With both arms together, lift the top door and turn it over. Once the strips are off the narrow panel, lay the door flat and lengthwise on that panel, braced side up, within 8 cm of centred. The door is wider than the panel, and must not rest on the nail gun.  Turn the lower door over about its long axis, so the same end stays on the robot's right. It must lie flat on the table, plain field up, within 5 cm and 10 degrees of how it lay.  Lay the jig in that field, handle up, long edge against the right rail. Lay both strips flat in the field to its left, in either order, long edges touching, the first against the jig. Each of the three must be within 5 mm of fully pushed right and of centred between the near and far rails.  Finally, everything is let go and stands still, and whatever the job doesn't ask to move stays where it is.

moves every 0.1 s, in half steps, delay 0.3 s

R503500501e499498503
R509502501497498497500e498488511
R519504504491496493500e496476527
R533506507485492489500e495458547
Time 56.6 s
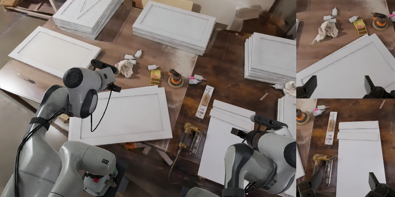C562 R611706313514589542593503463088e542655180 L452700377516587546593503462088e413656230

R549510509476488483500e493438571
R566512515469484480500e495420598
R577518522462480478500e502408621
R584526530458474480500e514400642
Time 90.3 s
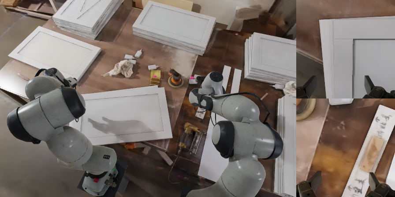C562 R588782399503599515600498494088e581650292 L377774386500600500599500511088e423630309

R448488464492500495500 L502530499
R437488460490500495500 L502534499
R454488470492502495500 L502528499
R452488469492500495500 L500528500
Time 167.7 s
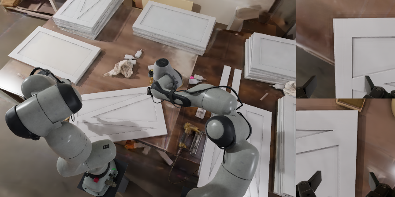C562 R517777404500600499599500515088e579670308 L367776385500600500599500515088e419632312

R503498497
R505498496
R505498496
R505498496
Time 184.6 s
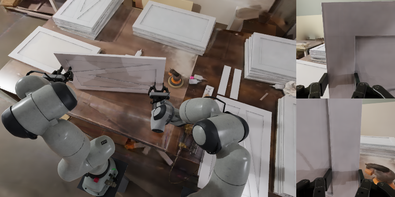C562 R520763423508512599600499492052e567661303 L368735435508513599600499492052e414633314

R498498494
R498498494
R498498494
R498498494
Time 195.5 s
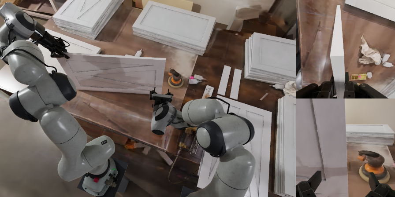C562 R526767416514527595599503485088e569656299 L382710435547588501508495600018e406644331

R571480483474514506500
R577482483471516507500
R557480487476514505500
R566472494476514505500 L499500485504500499490
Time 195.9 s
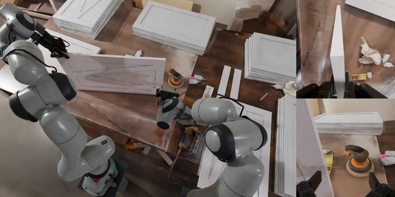C562 R537765414519541589597504477088e575651294 L382710435547588501508495600018e406644331

R576474492471516507500 L497498469510500498490
R562478495478512504500 L497498469510500498490
R572476498477514507500 L496496444517498500490
R581480494471518507500 L495494425523498500490
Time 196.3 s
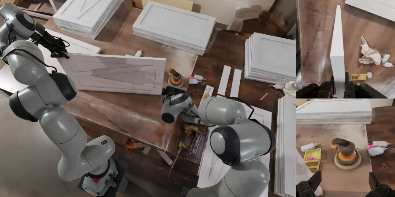C562 R547765412524556579595504468088e578648290 L382710435547588501508495600018e406644331

R562480495476514505500 L498494432521498498490
R564476499478512504500 L499496419523496500490
R567480496479514506500 L502496411525496499490
R566482494478512504500 L506494414525496499490
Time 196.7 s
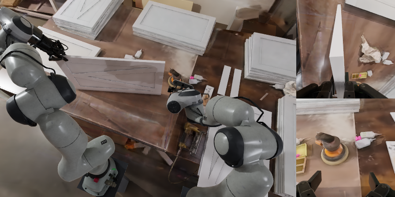C562 R557765411528569567591502460088e581647288 L380710429548588505509489599018e409639325

R546484486482506503500 L507498407525496499490
R523486476486500503500 L509502400526496501490
R504488471488496502500 L510504404523496500490
R496490463487494501500 L511508399523496500490
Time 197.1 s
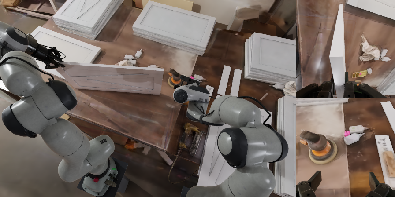C562 R566765410529578555588500453088e583646286 L378711418549586515509479597017e414633313

R496490456487494501500 L510512398525496499490
R498490456489494500500 L511512406523496500490
R502490454489494500500 L513518405524496501490
R503490452487494499500 L513520405526496501490
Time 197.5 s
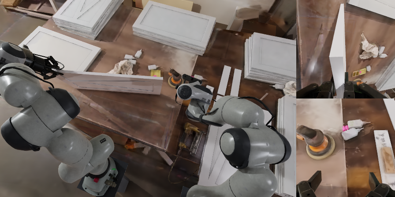C562 R567766408525583550589500455088e585646285 L377714406550583525508467594017e420629303

R504490454487494499500 L514518415524496501490
R502490454487494499500 L514522415526496501490
R504490454487494499500 L515524417528496500490
R504490455489494498500 L516522425527496498490
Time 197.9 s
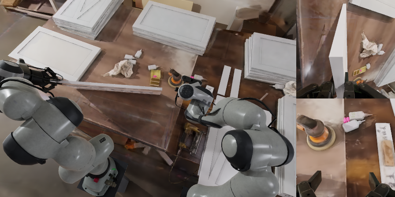C562 R565767403522587545591499458088e586644284 L376719393551579535508456589017e426628294

R504492454489494498500 L516526425529496497490
R505492451489494498500 L517528427530496499490
R504492454489496498500 L517522433527496498490
R506492455489496498500 L518526435527496498490
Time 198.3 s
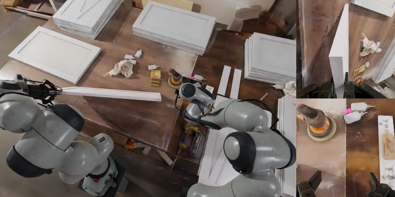C562 R564768398518590540593498462088e586643282 L375726381551573544508444583017e429627287

R506492455486494497500 L518530435529496497490
R506492455486494497500 L517532438529496497490
R508492454488496496500 L516540442530496499490
R508492454488496496500 L514546447532498499490
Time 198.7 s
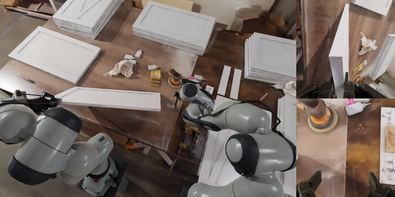C562 R562769393514593535594499466088e587642280 L374734370552566554507434574017e429627284

R510492453487496494500 L511552455533500498490
R511490462489496494500 L511534472525500497490
R512490463489496494500 L510538477526502494490
R509490462490496495500 L511544479526502494490
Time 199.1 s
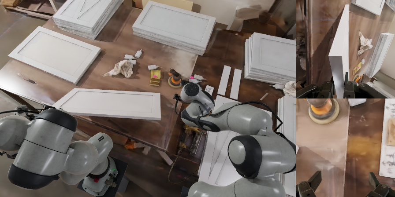C562 R560770389511595530595499469088e588642278 L374743360551558564506424564017e427628282

R509492458488496496500 L509556473529502493490
R512492463490496495500 L511546479525502493490
R512492463489496494500 L509552479527504492490
R511492462489496494500 L505556481528504494490
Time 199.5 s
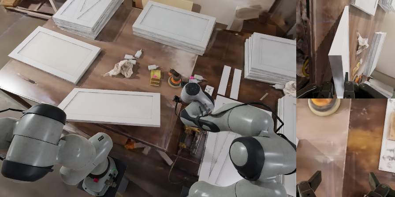C562 R559771385508596525596499472088e589641277 L374752354550550571506416555017e419629287

R508492458488496496500 L505566479531504492490
R510492464490496495500 L505554485528504494490
R512492463490496495500 L505560485528504494490
R511494462490496495500 L505564485529504493490
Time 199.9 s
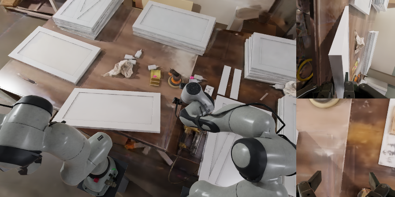C562 R559771381507598520597499474088e590641276 L374762349550540577505410544017e405633297

R508494458488494496500 L504570483531504492490
R510492466490496495500 L505550492525504493490
R509494462488496496500 L505556492526504494490
R507496457485494495500 L506560493528506494490
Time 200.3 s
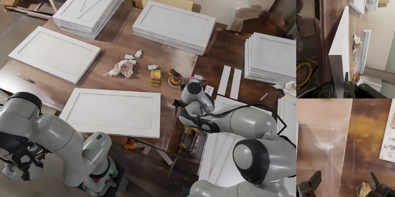C562 R558772377504599516597499477088e590641275 L374773345551529581504405532017e387643306

R506496461488494496500 L505546496524504495490
R502498456486494497500 L507546495524504495490
R503500452482492498500 L507544497524504495490
R501502446480492499500 L508538499521504494490
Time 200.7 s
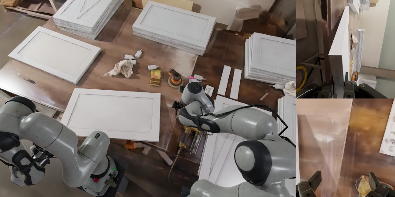C562 R557773373503599510598499480088e591640274 L374783342551519584503402521017e372658310

R498502445479490502500 L508534499519504495490
R496504446480490503500 L507524502518504495490
R496504450482492503500 L507514502513504495490
R496504461484494504500 L508504503511504496490
